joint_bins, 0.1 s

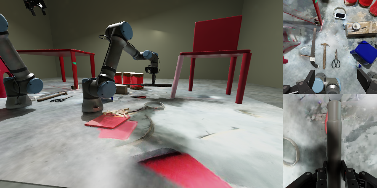R joints -120 -115 -85 -85 81 -115, 412 -745 136, -29 2 -96, 96 -6 -29, 32. L joints -94 -68 -46 -136 92 -4, 172 169 707, 38 -1 -93, 0 -100 0, 88. Camera -838 -757 312, 97 10 -21, 11 -99 1

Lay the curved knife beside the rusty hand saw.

129 134 131 119 129 129 0 128 128 128 128 128 128 255
